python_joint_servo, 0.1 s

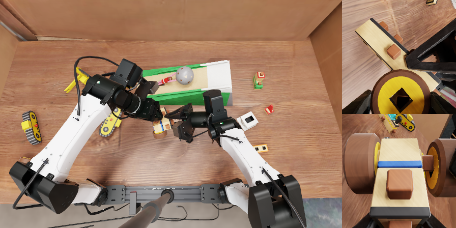R joints 15 80 41 -9 -60 -91, 262 -26 171, 12 92 -36, 68 19 70, 31. L joints -28 94 89 -72 29 -13, 266 23 218, -4 -53 -85, -30 -80 51, 51. Camera 53 -33 850, 33 0 -95, -1 -100 0
right.servo_j([0.270, 1.388, 0.720, -0.158, -1.050, -1.589])
right.gripper.move(0.031)
left.servo_j([-0.482, 1.644, 1.561, -1.250, 0.507, -0.227])
left.gripper.move(0.051)

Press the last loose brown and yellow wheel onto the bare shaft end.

right.servo_j([0.274, 1.387, 0.720, -0.156, -1.067, -1.589])
right.gripper.move(0.000)
left.servo_j([-0.546, 1.657, 1.656, -1.342, 0.357, -0.448])
left.gripper.move(0.009)
